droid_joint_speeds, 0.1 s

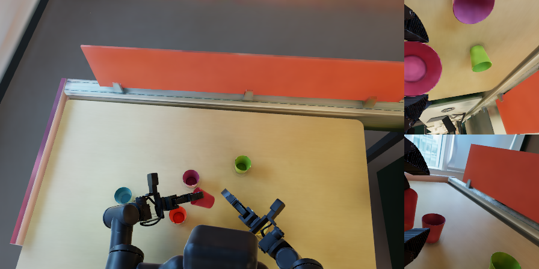R joints 31 -15 5 -121 -77 31 -2, 341 -50 221, 71 62 -33, -5 -42 -91, 78. L joints 11 13 8 -107 57 70 -19, 342 70 170, 39 -82 -41, -11 -49 87, 76. Camera 16 43 1495, 41 2 -91, 7 -100 1

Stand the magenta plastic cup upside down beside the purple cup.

[-0.19, 0.03, 0.05, 0.39, -0.56, 0.09, 0.16, 0.26, -0.13, -0.24, 0.35, 0.38, 0.42, 0.25, 0.01, 0.41]
